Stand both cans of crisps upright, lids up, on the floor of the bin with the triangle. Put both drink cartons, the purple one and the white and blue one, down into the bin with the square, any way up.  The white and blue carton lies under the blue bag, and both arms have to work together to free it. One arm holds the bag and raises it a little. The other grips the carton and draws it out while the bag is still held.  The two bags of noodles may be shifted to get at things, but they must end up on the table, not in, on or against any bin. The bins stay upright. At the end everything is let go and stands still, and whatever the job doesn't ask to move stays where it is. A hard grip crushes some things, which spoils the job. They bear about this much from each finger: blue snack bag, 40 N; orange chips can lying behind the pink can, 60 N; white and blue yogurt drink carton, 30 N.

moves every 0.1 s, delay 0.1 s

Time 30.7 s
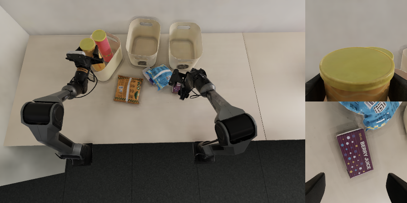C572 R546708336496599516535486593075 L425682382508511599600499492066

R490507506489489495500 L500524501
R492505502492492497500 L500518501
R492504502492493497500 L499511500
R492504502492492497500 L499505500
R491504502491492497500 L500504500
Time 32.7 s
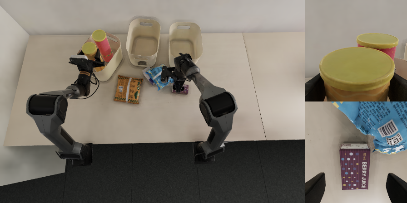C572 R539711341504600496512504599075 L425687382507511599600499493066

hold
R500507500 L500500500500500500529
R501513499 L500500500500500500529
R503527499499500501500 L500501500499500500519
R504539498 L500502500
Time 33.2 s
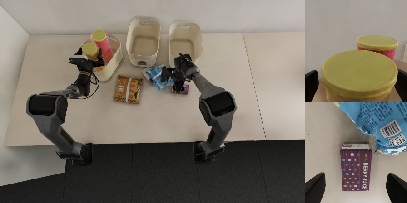C572 R539714341504600494512505599075 L425687382508509599600499493093

R504540499500499500500 L500503500
R506537499 L499500494
R507533501501499500500 L499498487
R506522501 L498494476
R505512501 L498492472
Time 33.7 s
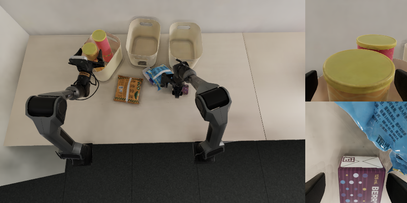C572 R540728340504600493510507599075 L424686379508511599600499493093

R504505501 L498491473
R505503501 L498491477
R505503500 L498493482
R505503500 L499494485
R504502500 L499495487
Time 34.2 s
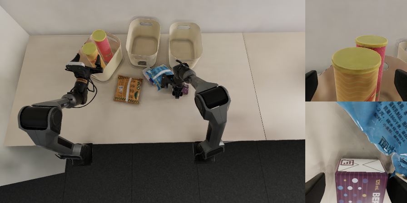C572 R540729340503600494510506599075 L424683370508511599600499493093

R503501500 L500496488
L500497489
L500497490
L499497490
L499498492
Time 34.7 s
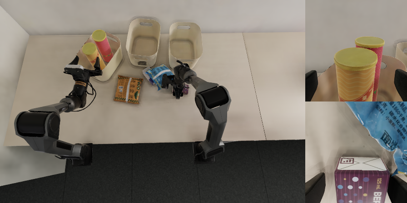C572 R541730340504600494510506599075 L424681366508510599600499493093

L499499494
L500500497
L500501498
L500502498
L500502498
L500501498
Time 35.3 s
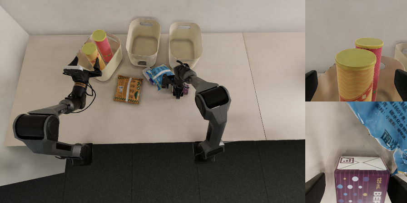C572 R541730340504600494510506599075 L424680365508510599600499493093

hold
hold
hold
hold
R499499500500500500494 L500499498498500500500
R499499501500500500494 L500499495495500501500
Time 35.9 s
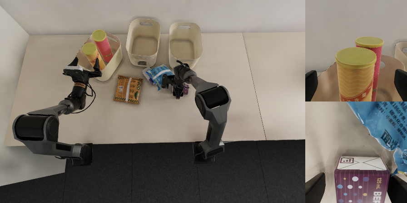C572 R541730340504600494510506599071 L424680364507512599600499493093

R500499501500501500489 L499497489489500501500
R500500500500501500489 L499496485484500501500
R499500501500500500489 L499495481479500501500
R499499501500500501489 L499494480477499501500
R500500501500501500489 L499492479477499501500
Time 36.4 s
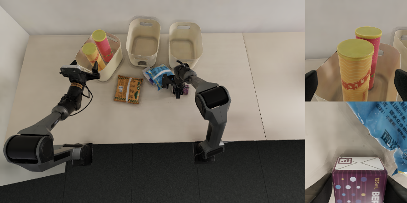C572 R541730340504600494510506599052 L423679356506536593600499494093

R499500501500500500489 L499492479477499502500
R499489501500500501489 L501492480477499500500
R499478501501500501494 L503492482477500500500
R499465502502502502494 L509493490481500497500
R499457503504503502494 L514494497484500495500
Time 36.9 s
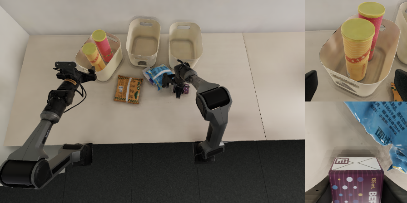C572 R541725341503600495510504599051 L422677348505561579600498495093

R498458502504503503505 L515495502487499494500
R497458504507506506500 L522499511487497491500
R496458506510509509500 L529502519486496488500
R496468505509509508500 L525503517489496490500
R495470506509509508500 L528503519490496490500
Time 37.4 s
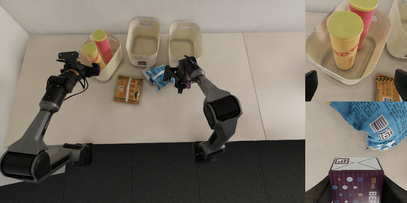C572 R541708343496600507517494598051 L430676351509573568599487500093

R495470506510509509500 L533504521491495489500
R495470507510509509500 L535503523491495489500
R495471507510508510500 L529503518493495491500
R495475506509507509500 L521503513494497494500
R496478505508506509500 L517503509495498495500
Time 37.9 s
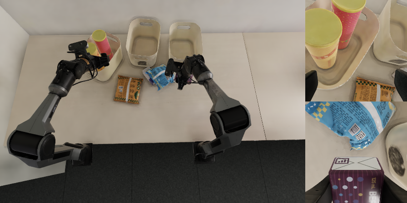C572 R539696346487597522528482594051 L441677358514578561596475509093

R496482504506506507500 L514502508496498496500
R497486503505505506500 L513502507497498497500
R497491502503504505500 L510501505498499497500
R497492502503503505500 L507501504
R497492502503503505500 L505501503
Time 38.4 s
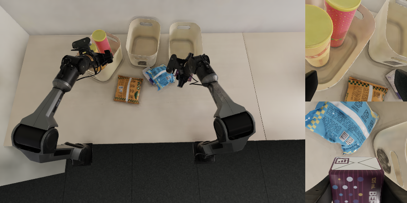C572 R539691348483595528533479592051 L444677359515579559596473512093

R497491502504503505500 L505501503
R497491503504503504500 L504502503
R497491502503503504500 L504502503
R497493502502503504500 L504501502
R497495501502502503500 L503500501
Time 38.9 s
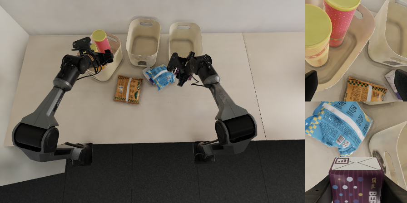C572 R539689348481593531535477591051 L445677360516579559595472512093

R497496501501502503500 L502500500
R497497501501502503500
R498497501501502502500
R498497501
R498498501
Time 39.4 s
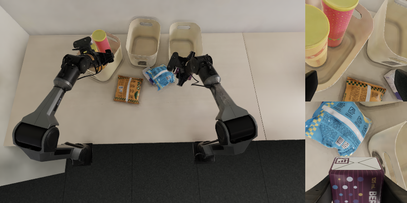C572 R538688348480593532537477590051 L445677360516579559595472512093

R498499501
hold
hold
hold
R495498506502500502500
R491495513503501504500
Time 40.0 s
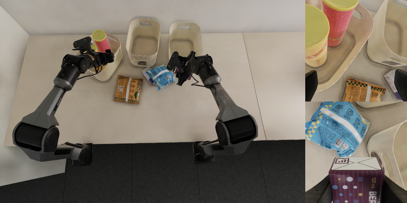C572 R537687349479592534538476589051 L445677360516579559595472511093

R483491524506503506500
R477489532508505508500
R474488537509506509500
R472487537509505510500
R471487537509505511500
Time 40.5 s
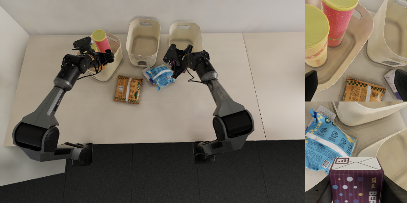C572 R529683362472584545548471583051 L445677360516579559595472511093

R470487536508505511500
R476490528506504508500
R476490527506503508500
R473490529506503509500
R469488533507503511500
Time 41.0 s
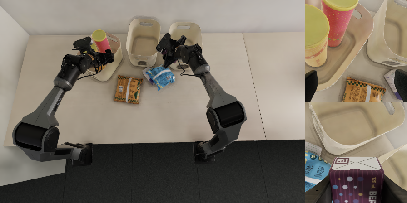C572 R518679374464576555556471577051 L445677360516579559595472511093

R475491527506503509500
R475492527506503509500
R473492530506503509500
R469491534507503510500
R475493526506502508500
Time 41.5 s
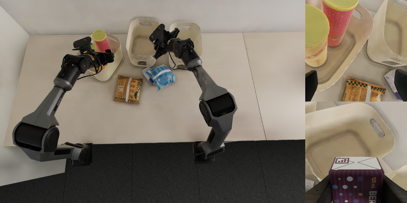C572 R508677386458566562564473572051 L445677360516579559595472511094

R475495527505502507500
R472496530505502507500
R469496534506503508500
R477498526505502506500
R477502527505502505500
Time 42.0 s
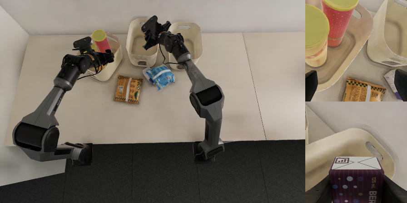C572 R498676396454558567569476568051 L445677360516579559595472511094

R475504530505502504500
R473506532506502505500
R476517528504502503500
R479527524502502502500
R483527518
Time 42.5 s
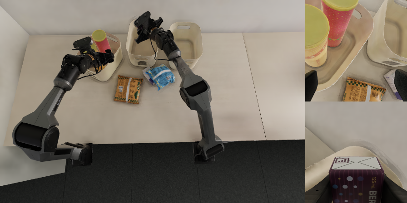C572 R488682407452552571573479565051 L445677360516579559595472511094

R489532512499500498500
R493535508498500497500
R495540506497500496500
R497531504498500497500
R496531503498499496500
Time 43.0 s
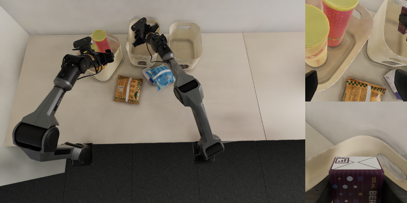C572 R485697410454556569574481565051 L445677360516579559595472511094

R496530504498499497500
R496529504499499497500
R497528503498499496500
R497523502499499497500
R497517501499499497500
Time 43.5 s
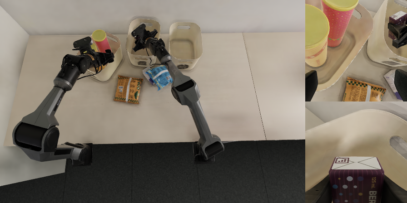C572 R485710411455560566573482566051 L445677360516579559595472511094

R497514500500499497500
R497511501
R498510500500499497500
R498509501
R498509501
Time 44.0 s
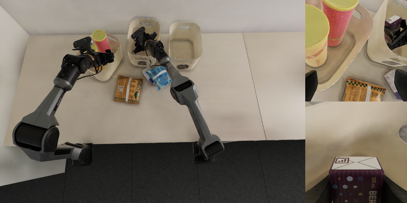C572 R485714411456561566573482566051 L445677360516579559595472511094

R498509500499499498500
R498508500
R499505500
R499503499
hold
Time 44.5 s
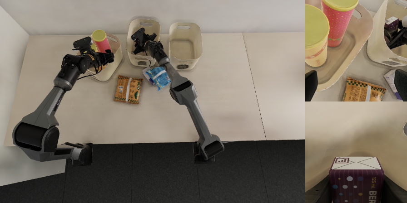C572 R484716412456562565573482566051 L445677360516579559595472511094

hold
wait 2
R499501499501499498517
R499501500501499498517
R499501500500499499510
hold
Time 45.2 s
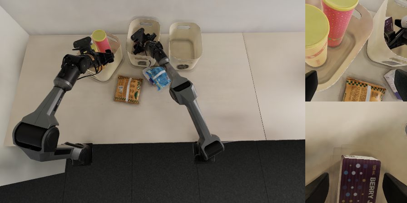C572 R484716412456562565572481566066 L445677360516579559595472511094

hold
hold
hold
hold
R501492499501500500500
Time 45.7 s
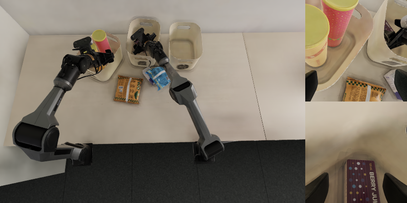C572 R484717411457563565572481567066 L445677360516579559595472511094

R502483499502500501500
R503462497505500502500
R504442496509500504500
R504428495512500505500
R504423493512500505500
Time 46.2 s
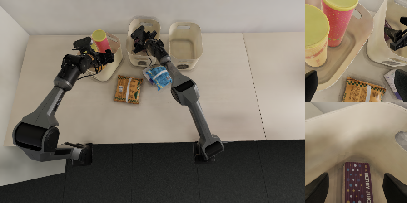C572 R485701410455557568572477566066 L445677360516579559595472511094

R507434484512498501500
R509447475511496497500
R510466466510493492500
R510478462509491489500
R508486466507491489500
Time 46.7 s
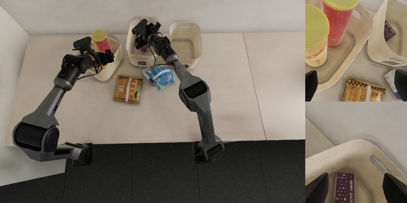C572 R490683399454553571563463568066 L445677360516579559595472511094

R508489464507492489500
R510489462507492488500
R510490464507492490500
R511489464508491488500
R512489462509490487500
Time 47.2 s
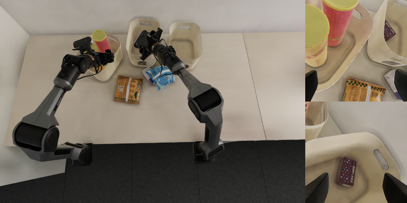C572 R495680384454555570547449572066 L445677360516579559595472511094

R511490465507492489500
R512492464508491488500
R514494462509490487500
R513497465508491488500
R514501465509491489500
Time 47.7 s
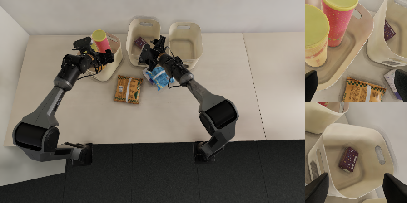C572 R500677371455557569529437572066 L445677360516579559595472511094

R516506464509491490500
R517508464509491490500
R517511465510492491500
R517514466510492491500
R517516466511492492500
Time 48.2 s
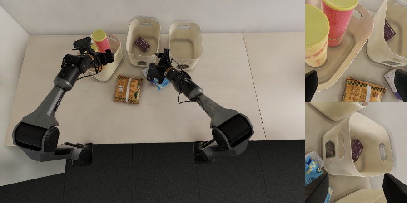C572 R508681357454556569511426567066 L445677360516579559595472511094

R512512475508495494500
R513512476508496495500
R515514473508496495500
R518519469509494494500
R513514476507496496500
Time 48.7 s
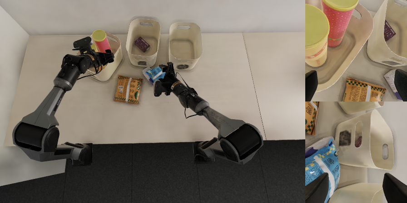C572 R515688346455554571497419559066 L445677360516579559595472511094

R510518479507495495500
R510523480508495493500
R512528479507494493500
R509533483505495492500
R506535488503496493500
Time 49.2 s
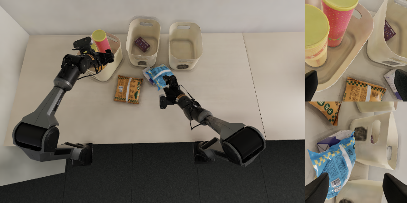C572 R519697338454552572485416552066 L445677360516579559595472511094

R504532492503496493500
R503527494502497495500
R502520495501498497500
R502517496501498498500
R502515496500499498500
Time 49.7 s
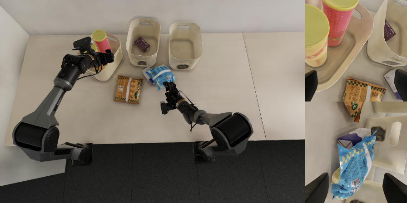C572 R520707336455554572477416548066 L445677360516579559595472511094

R501514496
R500513495500499498500
R501512496
R502512496500499498500
R503512496
